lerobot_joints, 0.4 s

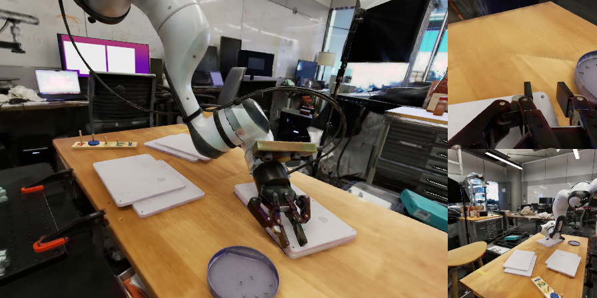R joints 10 60 -34 -99 -39 124 -43, 465 -394 34, -47 -77 -43, -86 52 1, 29. Camera 107 -541 333, 67 66 -34, 72 -69 8
{"j1.pos": 9.5, "j2.pos": 59.9, "j3.pos": -34.0, "j4.pos": -98.7, "j5.pos": -38.6, "j6.pos": 123.6, "j7.pos": -43.0, "grip.pos": 35}

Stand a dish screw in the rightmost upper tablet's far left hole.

{"j1.pos": 8.6, "j2.pos": 55.4, "j3.pos": -34.0, "j4.pos": -99.8, "j5.pos": -36.8, "j6.pos": 122.0, "j7.pos": -45.8, "grip.pos": 35}
